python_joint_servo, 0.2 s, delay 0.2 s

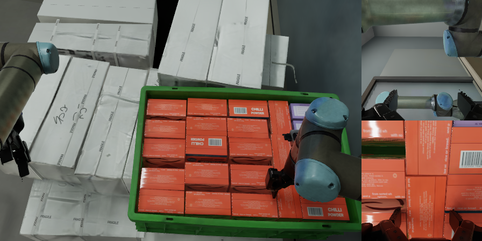R joints 82 -90 108 -96 -94 163, 425 -252 209, -21 -5 -98, 18 -98 1, 75. L joints 102 -64 82 -18 -114 91, 304 396 342, -81 -59 0, 0 0 -100, 88. Camera 113 -30 1061, 48 10 -87, 21 -98 0
right.servo_j([1.439, -1.576, 1.877, -1.672, -1.644, 2.850])
right.gripper.move(0.075)
left.servo_j([1.775, -1.110, 1.430, -0.317, -1.996, 1.590])
left.gripper.move(0.088)

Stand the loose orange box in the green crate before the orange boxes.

right.servo_j([1.439, -1.591, 1.830, -1.609, -1.644, 2.850])
right.gripper.move(0.088)
